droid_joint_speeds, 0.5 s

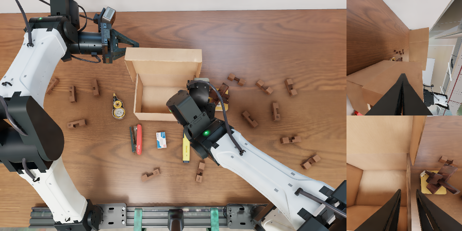R joints 41 97 52 -11 27 34, 347 -58 94, 67 -3 -74, -4 -100 1, 31. L joints 1 130 109 -54 73 -12, 476 115 200, 13 -95 -30, -3 -30 95, 0. Camera 145 4 705, 25 1 -97, 0 -100 -1

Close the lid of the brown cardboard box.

[0.05, -0.26, -0.06, -0.03, 0.03, 0.05, 0.65, 0.23, 0.47, 0.85, -1.18, 0.01, 0.82, 1.00]
